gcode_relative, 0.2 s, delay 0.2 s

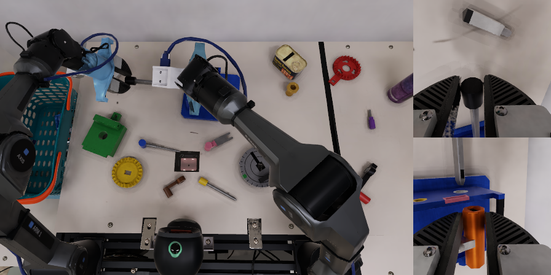R 448 8 98, 50 6 -87, 87 -9 49, 24. L 477 221 47, 24 -27 -93, 96 -10 27, 24. Camera 109 -27 685, 29 1 -96, 1 -100 -1

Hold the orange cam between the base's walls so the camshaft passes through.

T1 G91 G1 X-0.4 Y-0.1 Z0.0 A0.0 B0.0 C0.0 S0.0
T2 G91 G1 X0.0 Y0.0 Z0.0 A0.0 B0.0 C0.0 S0.0
